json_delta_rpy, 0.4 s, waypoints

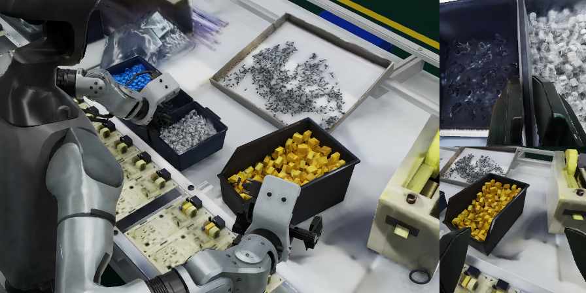R 239 -269 234, 86 42 -30, 43 -90 -4, 82. L 329 185 65, 70 8 -71, -6 -98 -17, 10. Camera -210 -664 889, 47 58 -67, 78 -63 0

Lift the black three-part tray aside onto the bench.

{"right": {"position": {"x": 0.0, "y": 0.0, "z": 0.1}}, "left": {"position": {"x": 0.4, "y": 80.5, "z": -4.8}, "rotation": {"roll": -1.5, "pitch": 0.2, "yaw": 0.3}, "grip": 0.00}}
